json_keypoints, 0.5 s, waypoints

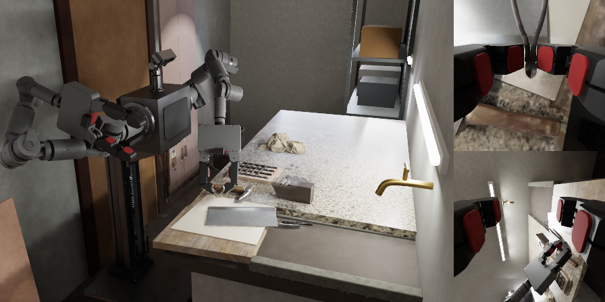R 182 -498 340, 93 2 -36, -36 2 -93, 106. L 377 -222 44, 17 -53 -83, -96 -27 -3, 3. Camera 936 -1679 798, -32 88 -34, 94 34 0
{"right": {"points": [69.8, -500.7, 383.8, 204.4, -499.1, 399.0, 158.7, -497.1, 281.6]}, "left": {"points": [355.8, -158.8, 143.9, 365.7, -225.0, 43.6, 387.6, -218.9, 44.3]}}

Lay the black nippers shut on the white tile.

{"right": {"points": [69.6, -501.1, 383.6, 204.3, -499.6, 398.6, 158.5, -497.7, 281.3]}, "left": {"points": [355.8, -165.0, 135.7, 367.2, -231.0, 35.7, 386.4, -225.6, 36.3]}}
